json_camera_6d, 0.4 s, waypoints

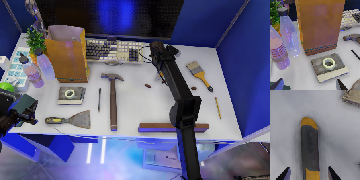R 164 -126 1006, 33 -1 95, 76 59 -26, 45. L -392 40 683, 23 -59 78, 95 29 -6, 61. Camera 846, 10 -51 -86
{"right": {"position": [0.164, -0.126, 1.006], "rotation": [0.559, -0.806, -0.197, 0.763, 0.592, -0.260], "gripper": 0.045}, "left": {"position": [-0.392, 0.040, 0.683], "rotation": [0.193, -0.756, -0.626, 0.954, 0.294, -0.062], "gripper": 0.061}}

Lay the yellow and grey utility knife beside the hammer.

{"right": {"position": [0.166, -0.124, 1.023], "rotation": [0.558, -0.806, -0.197, 0.762, 0.592, -0.263], "gripper": 0.045}, "left": {"position": [-0.392, 0.040, 0.683], "rotation": [0.193, -0.757, -0.625, 0.954, 0.293, -0.060], "gripper": 0.061}}
